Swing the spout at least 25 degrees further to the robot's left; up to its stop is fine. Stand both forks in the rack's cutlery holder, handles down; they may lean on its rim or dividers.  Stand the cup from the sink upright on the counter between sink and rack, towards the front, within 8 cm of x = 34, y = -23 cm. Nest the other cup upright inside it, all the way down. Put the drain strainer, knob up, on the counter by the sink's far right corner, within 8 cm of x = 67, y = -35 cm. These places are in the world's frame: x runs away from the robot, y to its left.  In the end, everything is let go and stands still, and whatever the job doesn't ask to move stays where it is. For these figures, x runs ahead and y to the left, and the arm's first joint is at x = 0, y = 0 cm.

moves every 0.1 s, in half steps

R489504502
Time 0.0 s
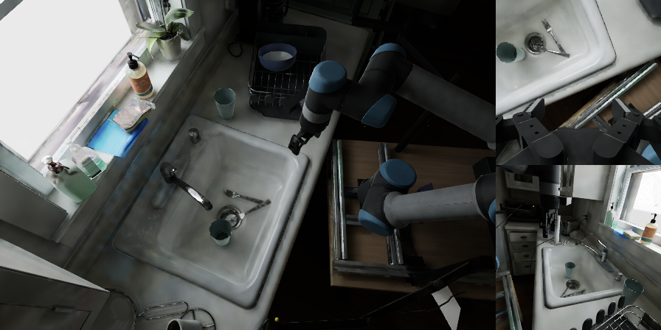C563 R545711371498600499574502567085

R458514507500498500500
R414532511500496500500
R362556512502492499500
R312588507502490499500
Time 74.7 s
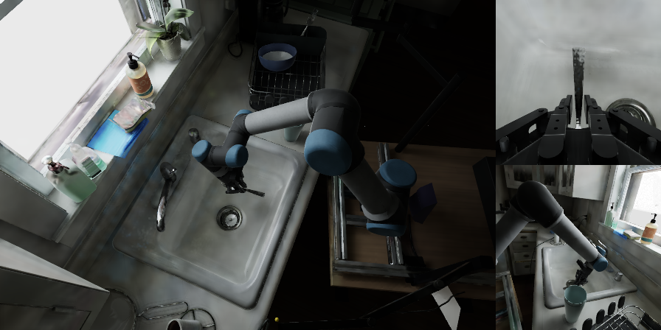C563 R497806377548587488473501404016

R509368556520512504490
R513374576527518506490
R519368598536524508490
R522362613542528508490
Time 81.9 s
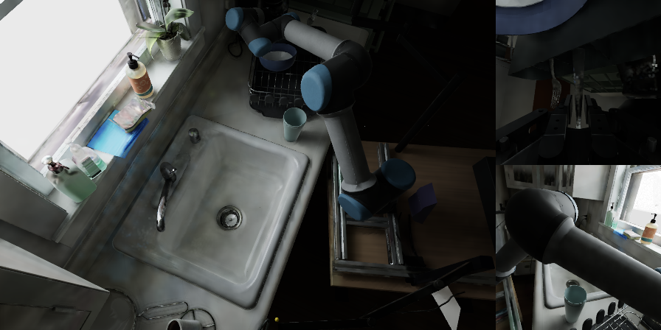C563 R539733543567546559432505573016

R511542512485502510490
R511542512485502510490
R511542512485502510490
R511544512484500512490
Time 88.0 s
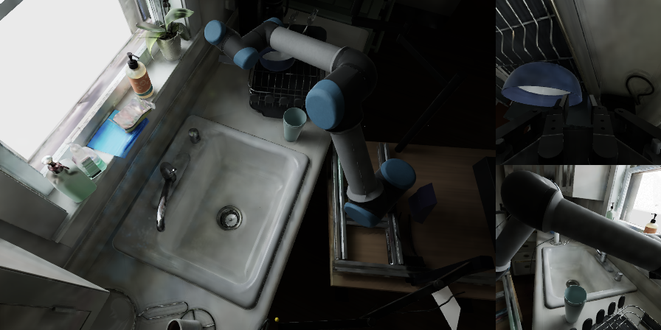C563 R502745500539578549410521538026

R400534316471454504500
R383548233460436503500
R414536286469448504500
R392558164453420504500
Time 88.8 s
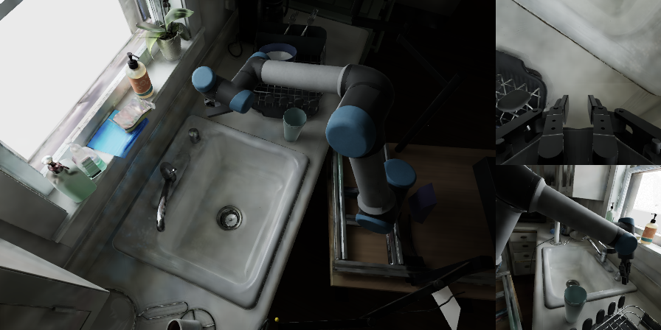C563 R479757441515592536404523483026

R477548158456420501500
R489536226464436502500
R497526293474452501500
R518532235466438501500
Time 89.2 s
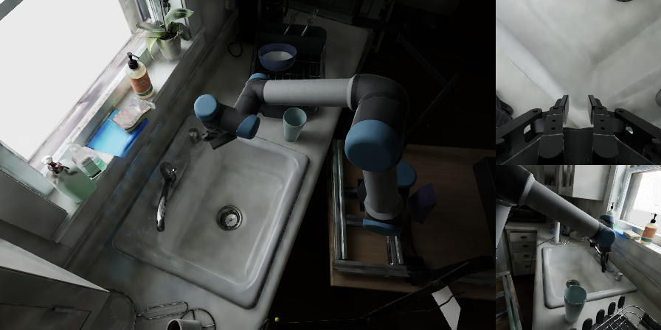C563 R477762408507597525412518456026

R518522296474452501500
R541530222464434502500
R537522281473448502500
R558524250467440502500
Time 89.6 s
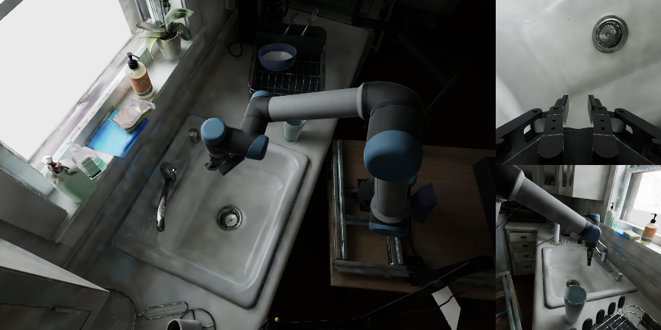C563 R480766380503599513425511435026

R569522259467440502500
R566518293472448501500
R553512350480462502500
R535506406487476501500
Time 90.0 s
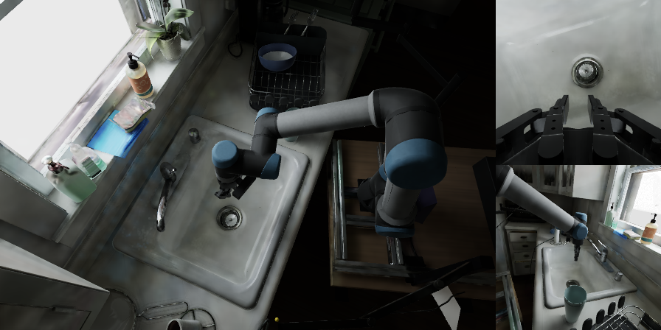C563 R487768356501600502440502420026

R519500449493486501500
R512498474497494503500
R507496486
R503496492
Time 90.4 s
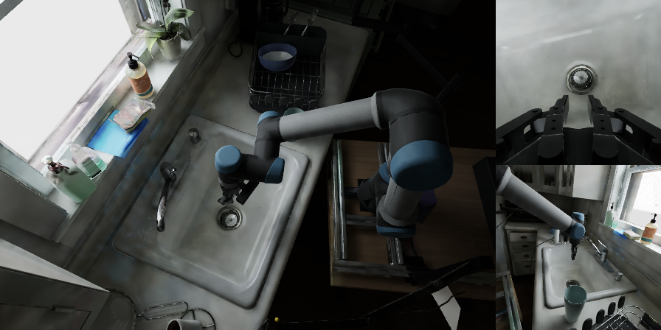C563 R488769351500600500443500418026

R503496495
hold
hold
hold
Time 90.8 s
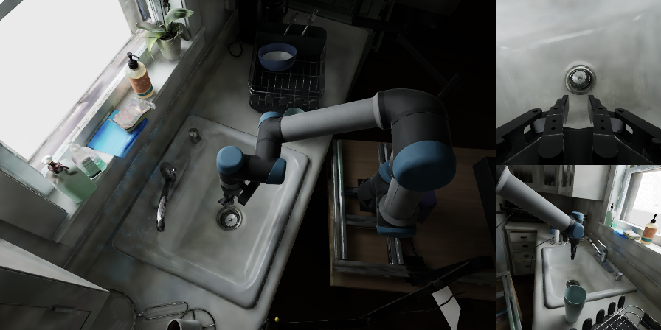C563 R489768351500600500444500417026

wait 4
R493518504
R475562508
R457628511
R442698516
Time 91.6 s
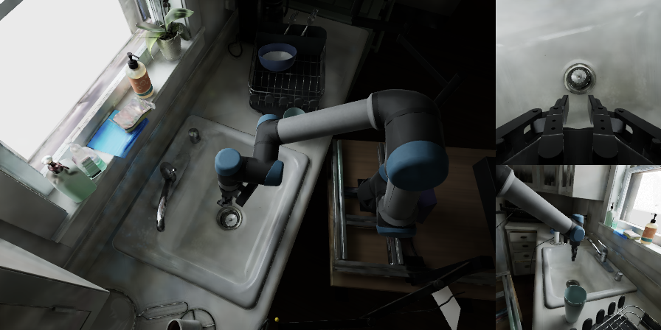C563 R486774351499600500444500417026

R441760517
R455720515
R471742515
R486746512
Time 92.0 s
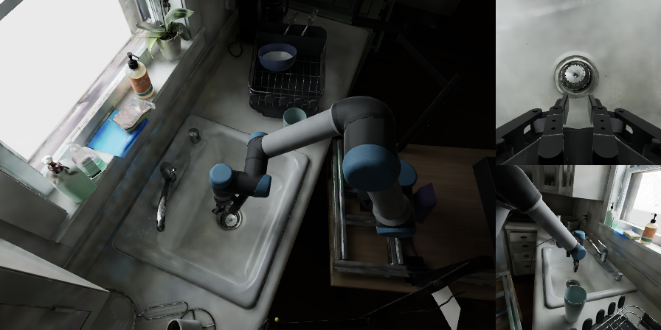C563 R480802353499600500444500417026

R501740510
R507704508
R511644506
R511590504
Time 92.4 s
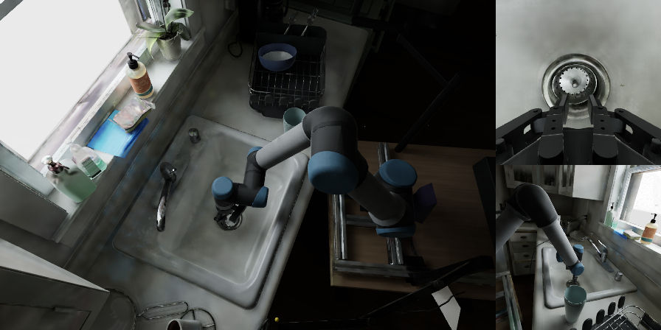C563 R479826354499600500444500417026

R508550503
R507526502
R504514502
R504508502
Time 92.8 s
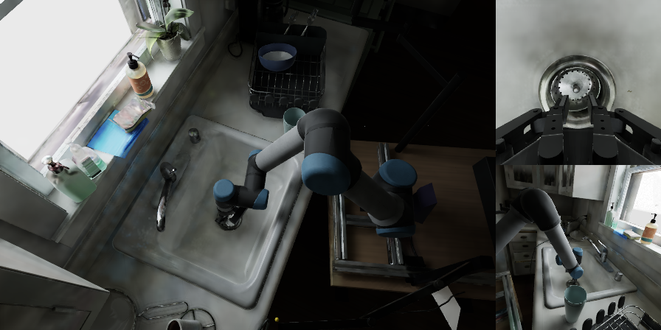C563 R480831354499600500443500418026

R501504502
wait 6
R498496501
R497496500
R497496500
R497496500
hold
hold
hold
hold
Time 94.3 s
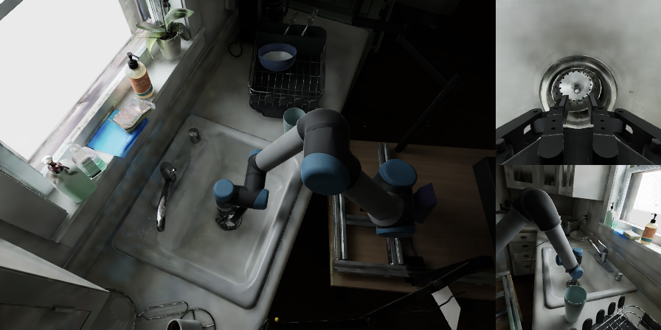C563 R480831354500600500443500418026

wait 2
R504512499
R506524498
R510536496
R513546497
R514548495
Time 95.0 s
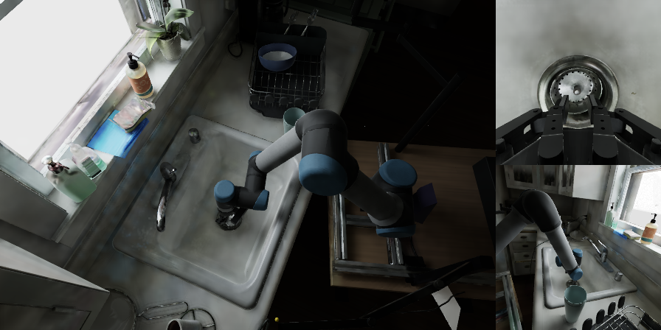C563 R480833354499600500443500418026

R514544495
R513538494
R513532494
R512526495
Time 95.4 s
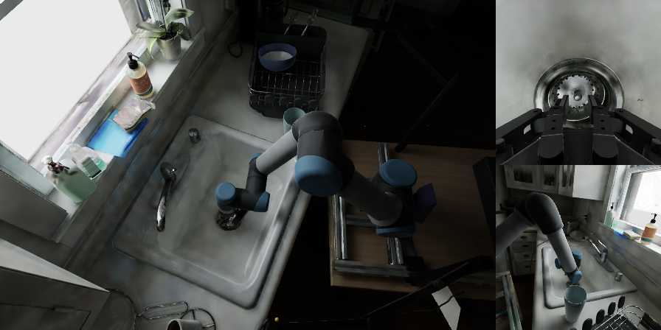C563 R481837354499600500443500418026

R512520495500498497474
R510516496500498497474
R510514496500498497474
R507512496
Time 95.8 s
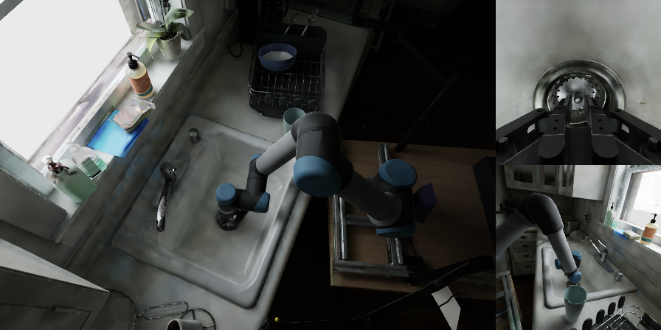C563 R481838354499600500444500417015

R507510496500500497482
R507510496500500497488
R507510496499500498488
R507510496499500498488
R507510496
R509510498
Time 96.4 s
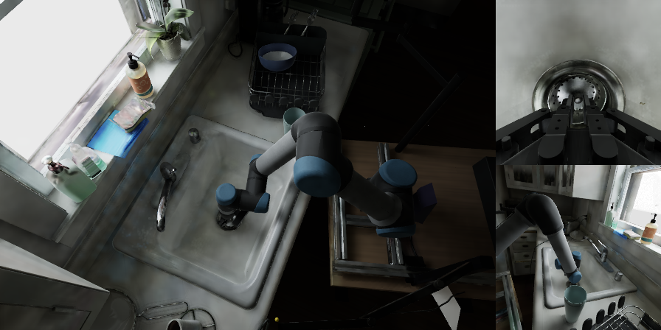C563 R481838353499600500444500417012

R509510498
R509510498
R509506498
R509502498
R508460503
R508420506
R505386536
R499364562
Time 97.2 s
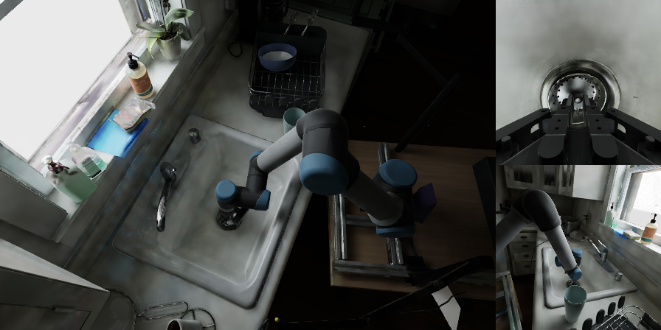C563 R482831355500600500444500417012

R495356589
R493354607
R494390587
R492390594
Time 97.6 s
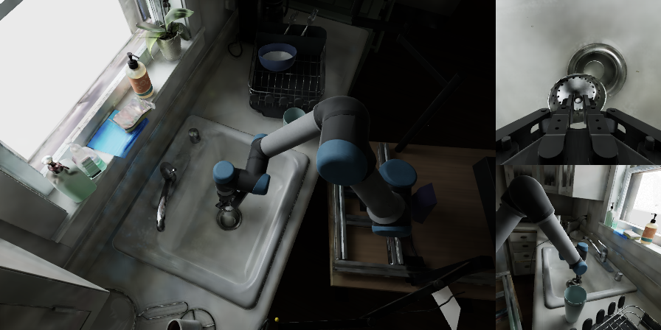C563 R481815365500600500444500417012

R491386599
R490376610
R489366618
R491394593
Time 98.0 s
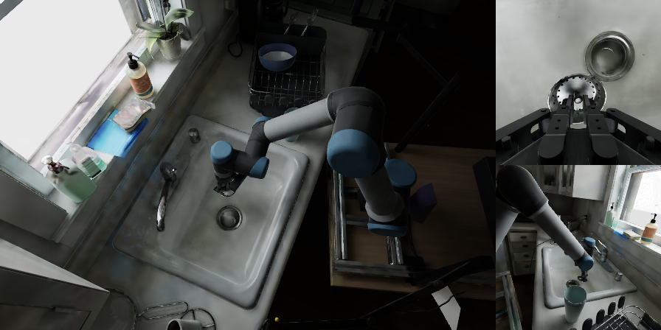C563 R480801378500600500444500417012

R491390596
R489386600
R487374610
R488364620
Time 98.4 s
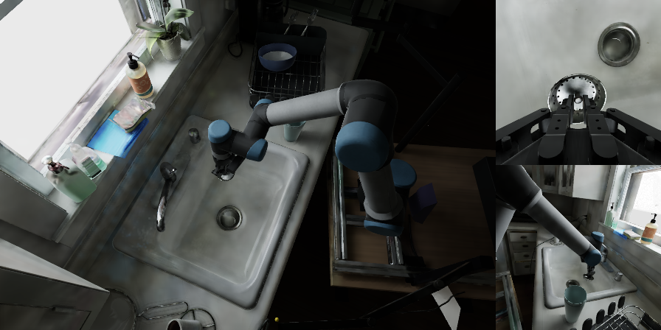C563 R478788389500600500444500417012

R491392593
R491390596
R491386599
R490376610
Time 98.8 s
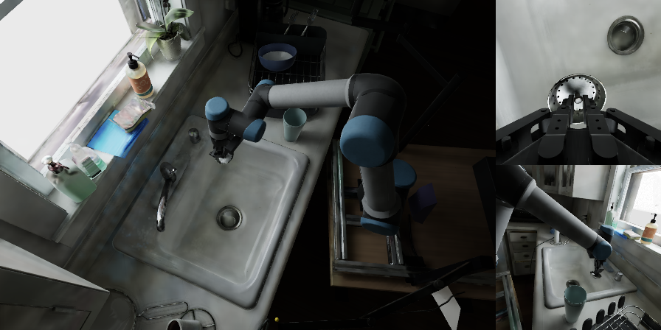C563 R477774401500600500444500417012

R488364620
R492392594
R494424566
R499454538
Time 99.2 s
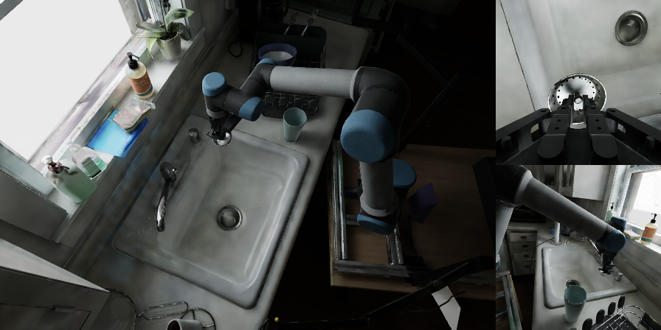C563 R476762413500600500444500417012

R499476520
R501486510
R500492506
R500494503
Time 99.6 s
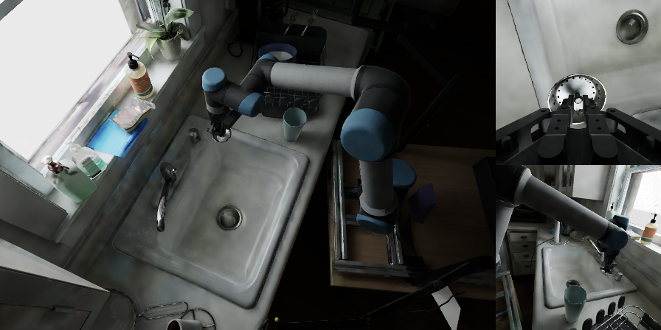C563 R476760415500600500444500417012

R498496501
hold
hold
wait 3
R486518557
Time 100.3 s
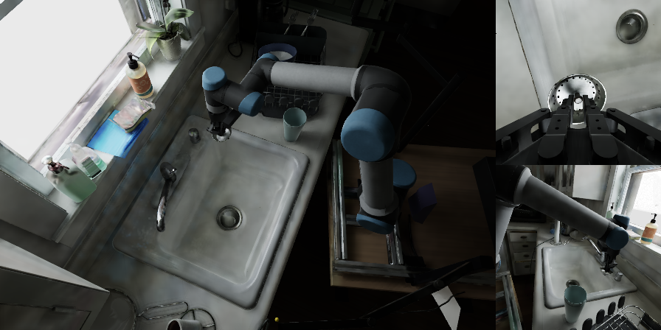C563 R476759415500600500444500417012

R465560688
R460606819
R466600793
R481582727
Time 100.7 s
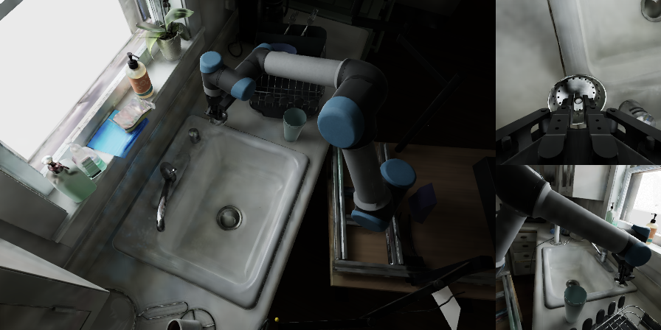C563 R471767442500600500444500417012

R497580700
R501558632
R503540585
R502524538
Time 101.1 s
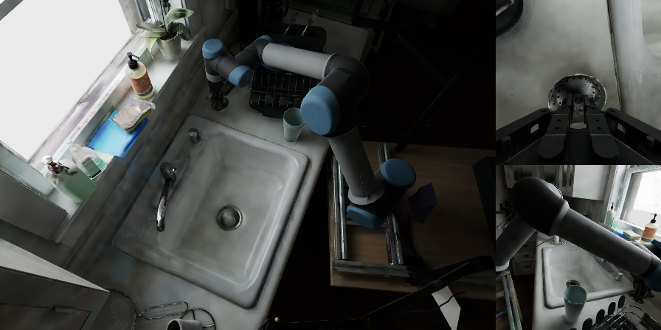C563 R471775463499600500444500417012

R501510504
R499504487
R500500479
R499500477
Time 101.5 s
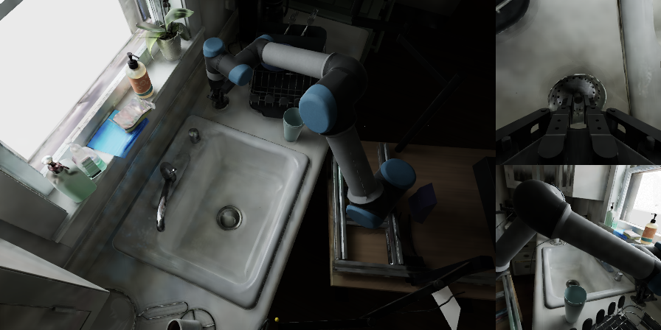C563 R471776465500600500444500417012

R500498479
R498496483
R499494490
R499494496
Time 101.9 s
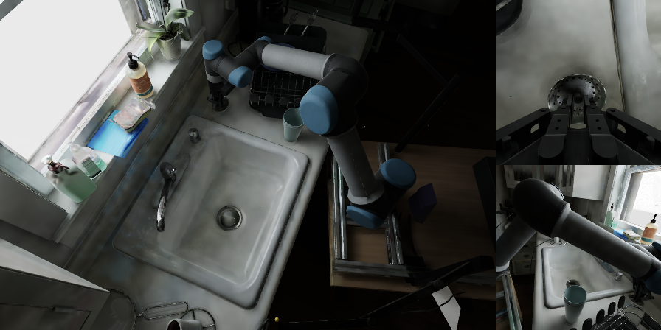C563 R471776462500600500444500417012

R500496500
R500498503
R500498506
R500500506
R501500504
R501500504
R501500504
hold
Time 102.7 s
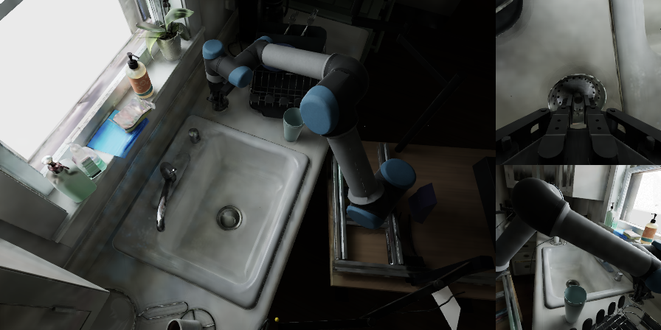C563 R471775462500600500444500417012

hold
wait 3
R500504497
R500516497
R499528498
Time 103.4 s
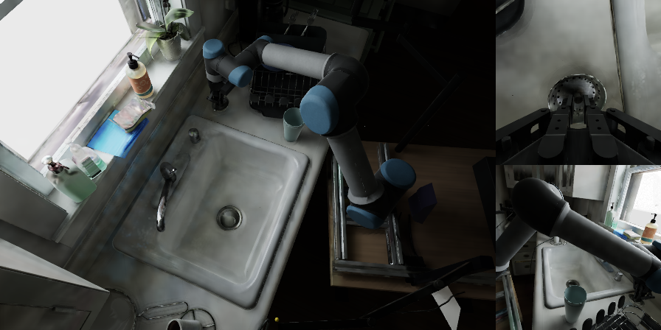C563 R471775463500600500444500417012

R499528498
R500530497
R500528497
R500522497499500498514
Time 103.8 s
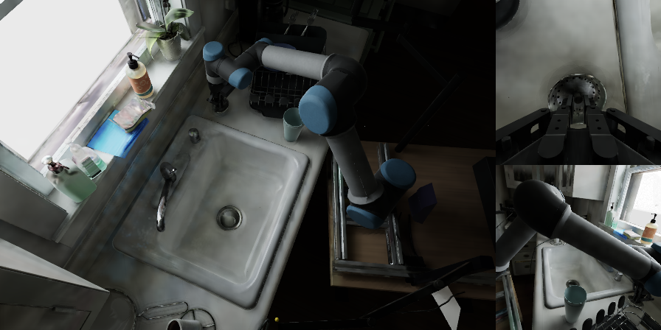C563 R471778463500600500444500417012

R500516497499500498512
R500512497499500498512
R500510497500500500512
R502510496499500498511
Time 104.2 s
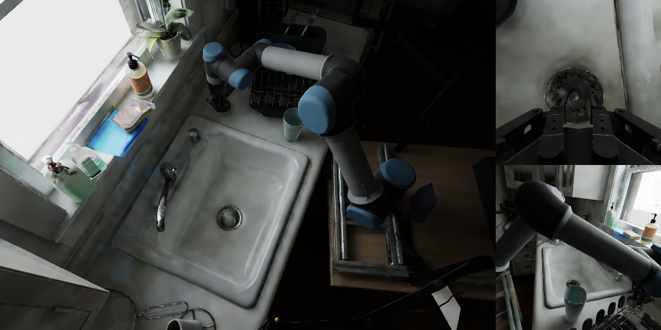C563 R471779463500600500444500417024

R500508497
R500506497
R502504499
hold
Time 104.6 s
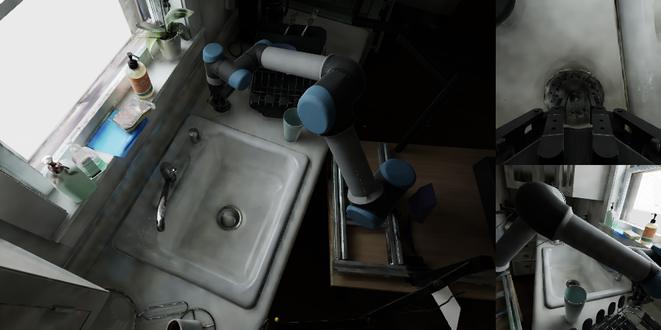C563 R471780463500600499444500417024

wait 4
R500486500
R500474500
R502426496501500502540
R503380495501500502540
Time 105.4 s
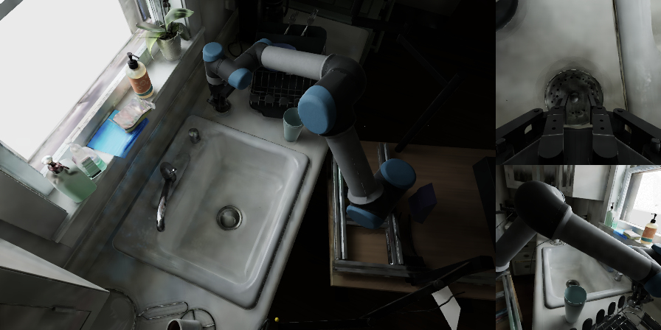C563 R471778462501600499444500417024

R523350472501500502540
R542334450501500502540
R539368453501500502540
R552370438501500502540
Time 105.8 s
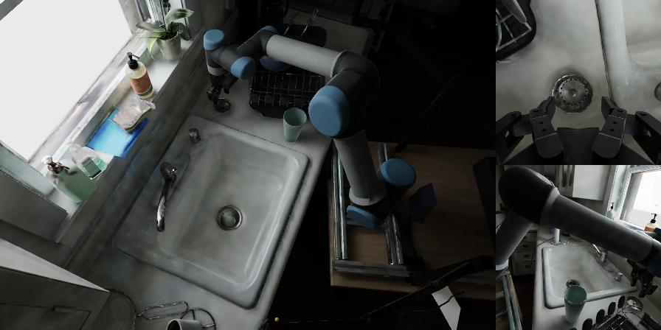C563 R475761458501600499444500417062

R562372428501500502525
R572362416501500502521
R559390430501500502517
R565384425501500502507
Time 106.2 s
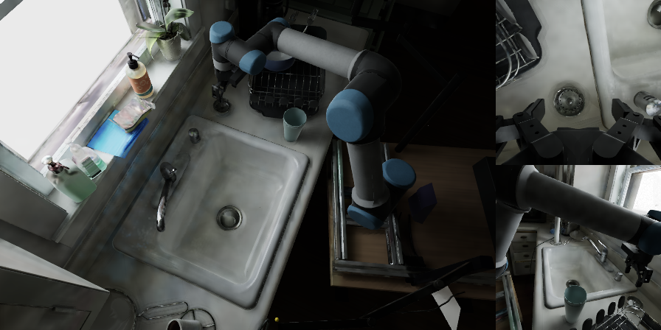C563 R482746450500600499444500417085

R548416445
R534440463
R520462477
R511478488
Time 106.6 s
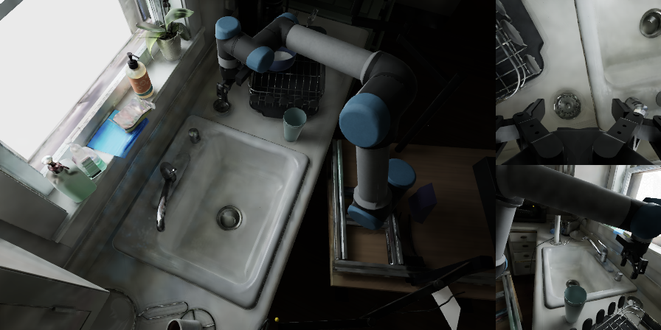C563 R486739445500600500444500417085

R506488492
R503492495
R502494496
R502496499
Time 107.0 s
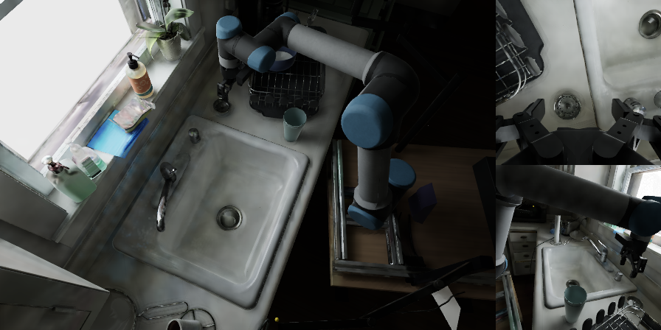C563 R487737444500600500444500417085

hold
hold
hold
hold
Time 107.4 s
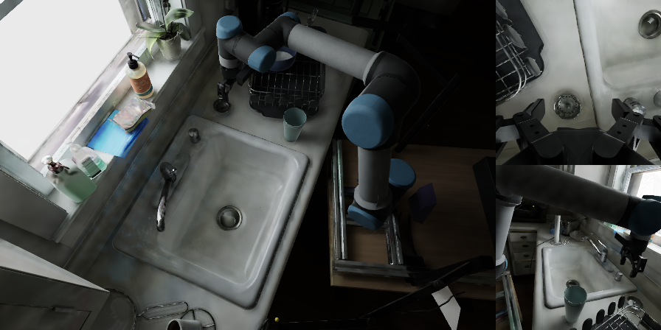C563 R487737444500600500444500417085

hold
hold
hold
hold
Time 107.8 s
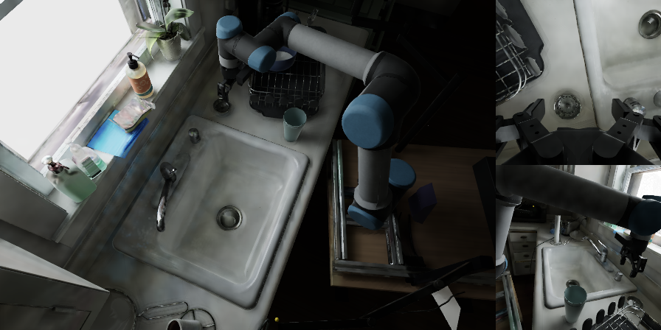C563 R487737444500600500444500417085

hold
hold
hold
hold
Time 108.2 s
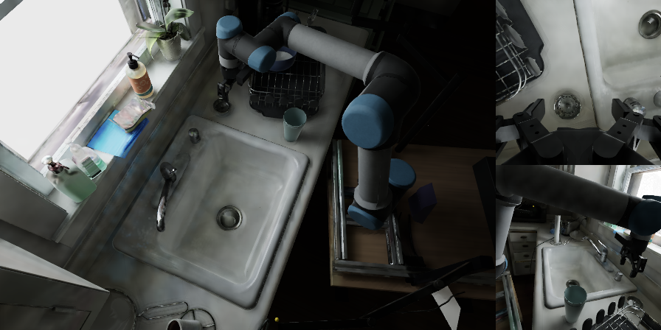C563 R487737444500600500444500417085

done
